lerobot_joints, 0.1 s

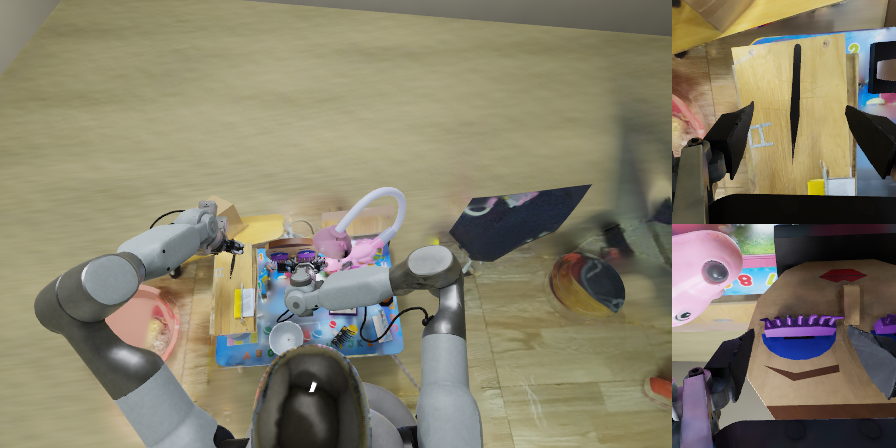R joints 23 78 -83 94 -55 -14 -71, 557 50 101, 69 0 -72, 0 100 1, 71. L joints -70 -64 137 -88 -156 33 -11, 559 291 168, 19 0 -98, -8 -100 -1, 70. Camera 42 -32 1288, 47 -2 -88, -7 -100 -1
{"right_j1.pos": 22.9, "right_j2.pos": 78.1, "right_j3.pos": -83.0, "right_j4.pos": 94.4, "right_j5.pos": -54.9, "right_j6.pos": -14.2, "right_j7.pos": -70.8, "right_grip.pos": 78, "left_j1.pos": -69.8, "left_j2.pos": -63.9, "left_j3.pos": 136.5, "left_j4.pos": -88.3, "left_j5.pos": -155.7, "left_j6.pos": 33.5, "left_j7.pos": -10.6, "left_grip.pos": 76}

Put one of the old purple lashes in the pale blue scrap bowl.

{"right_j1.pos": 22.8, "right_j2.pos": 78.3, "right_j3.pos": -83.2, "right_j4.pos": 93.6, "right_j5.pos": -54.9, "right_j6.pos": -13.4, "right_j7.pos": -70.3, "right_grip.pos": 71, "left_j1.pos": -69.8, "left_j2.pos": -63.9, "left_j3.pos": 136.5, "left_j4.pos": -88.3, "left_j5.pos": -155.7, "left_j6.pos": 33.5, "left_j7.pos": -10.6, "left_grip.pos": 77}
